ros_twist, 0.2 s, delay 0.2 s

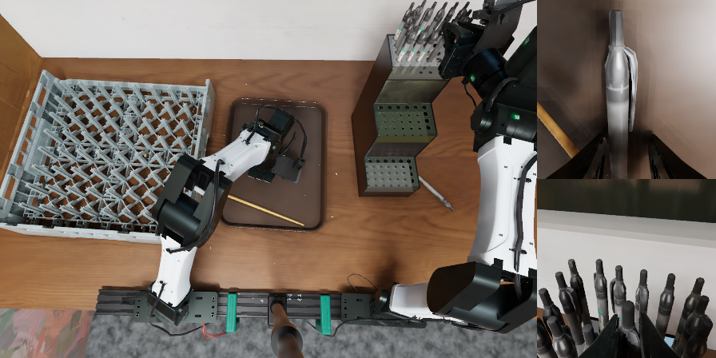R 490 -300 425, 95 26 -19, 26 -97 -1, 11. L 370 39 18, 11 -2 -99, -95 29 -11, 25. Camera 24 19 906, 34 1 -94, 2 -100 -1

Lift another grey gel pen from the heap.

right_twist: {linear: {x: 0.001, y: -0.003, z: -0.016}, angular: {x: 0.00, y: 0.00, z: 0.00}}
right_gripper: {position: 0.000}
left_twist: {linear: {x: 0.001, y: 0.001, z: -0.007}, angular: {x: 0.00, y: 0.00, z: 0.00}}
left_gripper: {position: 0.000}
